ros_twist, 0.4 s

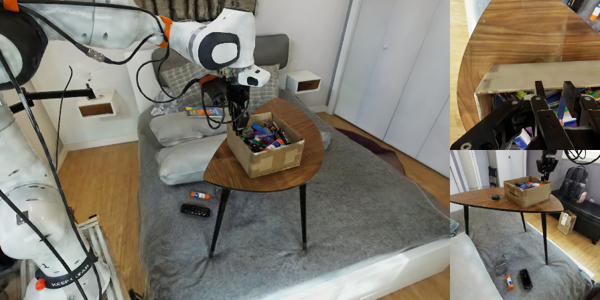R 564 -5 147, 3 2 -100, 31 95 3, 21. Camera 138 -533 552, 47 66 -58, 81 -58 -1

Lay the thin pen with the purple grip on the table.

twist: {linear: {x: 0.126, y: 0.019, z: -0.013}, angular: {x: -0.06, y: -0.06, z: -0.17}}
gripper: {position: 0.022}
